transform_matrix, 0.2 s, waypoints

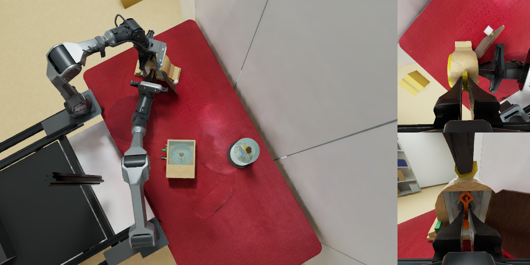R 336 296 87, 65 75 -13, 76 -65 1, 8. L 357 321 171, 13 -10 -99, -64 -77 -1, 9. Camera 283 -223 1397, 8 14 -99, 88 -48 0
right matrix: 0.075 0.756 0.650 0.336 0.105 -0.654 0.749 0.296 0.992 0.011 -0.128 0.087; gripper: 0.008
left matrix: 0.756 -0.641 0.131 0.357 -0.633 -0.767 -0.102 0.321 0.167 -0.006 -0.986 0.171; gripper: 0.009

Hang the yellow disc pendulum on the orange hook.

right matrix: 0.082 0.753 0.653 0.338 0.107 -0.658 0.745 0.296 0.991 0.009 -0.135 0.084; gripper: 0.000
left matrix: 0.763 -0.634 0.126 0.356 -0.626 -0.773 -0.097 0.319 0.159 -0.005 -0.987 0.171; gripper: 0.000
